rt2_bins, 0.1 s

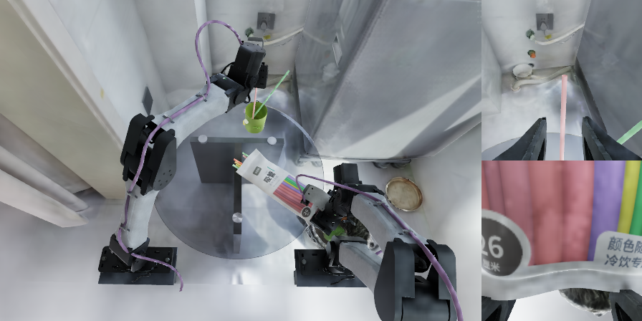R 142 -267 22, 9 11 -99, 81 -59 1, 71. L 540 -47 244, 85 -24 -46, -22 -97 11, 25. Camera -97 2 859, 45 -1 -89, 1 -100 2

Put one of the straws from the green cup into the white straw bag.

0 128 128 128 128 128 128 55 128 128 127 128 128 128 182
